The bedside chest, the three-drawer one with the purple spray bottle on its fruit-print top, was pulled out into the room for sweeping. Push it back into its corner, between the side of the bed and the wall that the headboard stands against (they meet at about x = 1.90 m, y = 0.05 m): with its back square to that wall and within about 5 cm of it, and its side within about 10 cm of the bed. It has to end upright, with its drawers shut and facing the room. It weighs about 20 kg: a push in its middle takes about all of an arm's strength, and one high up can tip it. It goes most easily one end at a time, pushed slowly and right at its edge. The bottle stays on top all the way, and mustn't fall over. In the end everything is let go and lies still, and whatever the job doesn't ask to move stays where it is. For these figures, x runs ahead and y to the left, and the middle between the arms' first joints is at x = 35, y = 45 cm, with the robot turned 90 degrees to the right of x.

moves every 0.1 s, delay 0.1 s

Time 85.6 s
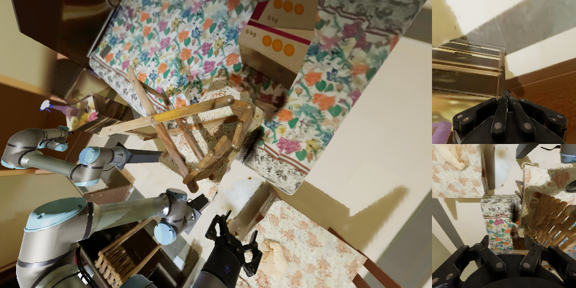C573 R490621203525588540419497558087 L038754320471583548414500449000

L495501510500503500500
L500500500500500500500
L500500500
L507502495
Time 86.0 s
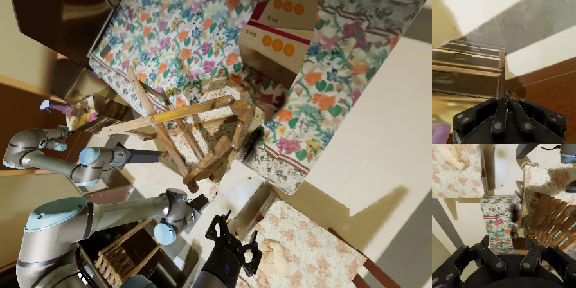C573 R490621203525588540419497558087 L037755321472583548413500451000

L503501496
L502501497
hold
hold
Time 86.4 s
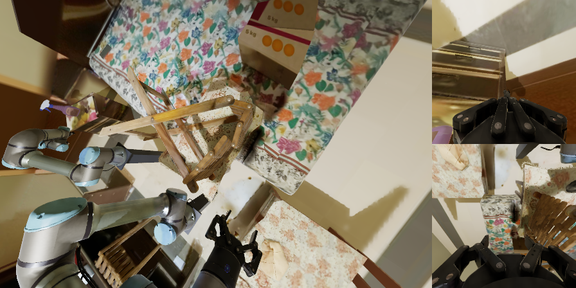C573 R490621203525588540419497558087 L039755319472583548413499450000

hold
L504502496
L508504492
L511506489500501500500
L511506489
L511506489
L511505489
